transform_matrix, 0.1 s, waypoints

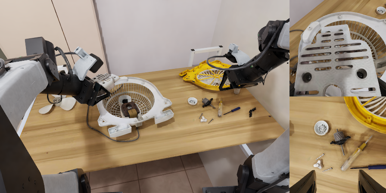R 317 -255 137, 36 30 -88, 30 -93 -20, 51. L 291 183 178, 57 -52 -64, -69 -73 -2, 72. Camera -140 38 538, 73 0 -68, -4 -100 -4
right matrix: 0.884 0.298 0.361 0.317 0.193 -0.934 0.300 -0.255 0.426 -0.196 -0.883 0.137; gripper: 0.051
left matrix: 0.449 -0.688 0.570 0.291 -0.450 -0.726 -0.520 0.183 0.772 -0.023 -0.635 0.178; gripper: 0.072

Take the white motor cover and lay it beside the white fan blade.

right matrix: 0.931 -0.038 0.363 0.317 -0.112 -0.977 0.184 -0.270 0.348 -0.212 -0.913 0.127; gripper: 0.043
left matrix: 0.530 -0.591 0.608 0.274 -0.355 -0.806 -0.474 0.222 0.770 0.036 -0.637 0.162; gripper: 0.066
